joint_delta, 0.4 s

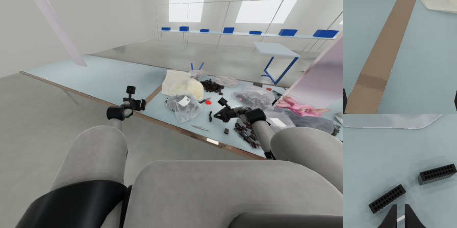R joints 11 38 15 -128 -3 47 -65, 522 -249 49, 48 51 -71, 73 -69 0, 6. L joints 11 23 17 -133 19 55 -15, 580 281 126, 88 -15 -44, -17 -99 0, 89. Torso joints 560. Base. Camera 62 58 534, 70 0 -71, 0 -100 0

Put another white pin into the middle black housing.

R493505486511500479494494
